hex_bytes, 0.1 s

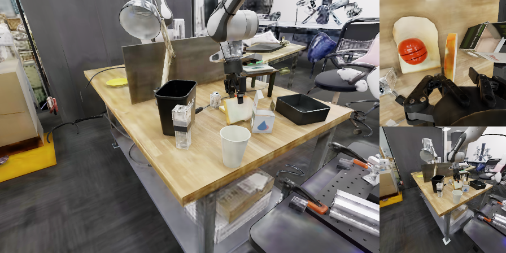R 184 358 818, 11 94 -33, 30 -35 -89, 61. Camera 444, -1 50 87, 100 3 0

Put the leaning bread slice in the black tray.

8088007FC80080080051D
